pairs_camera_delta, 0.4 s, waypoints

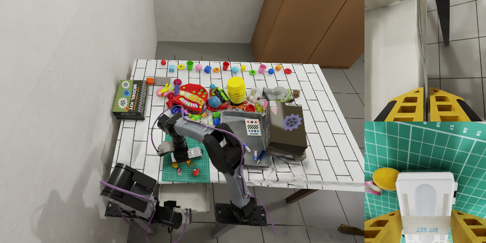R -6 159 995, 8 64 76, -18 -75 64, 46. L -13 409 949, 52 29 81, -4 95 -31, 2. Camera 946, 1 -55 -83

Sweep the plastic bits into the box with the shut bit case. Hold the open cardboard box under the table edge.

R: position x=-23 y=+51 z=-17 rotation rx=+4.2 ry=-2.6 rz=+7.9 grip=-46 | L: grip=-1
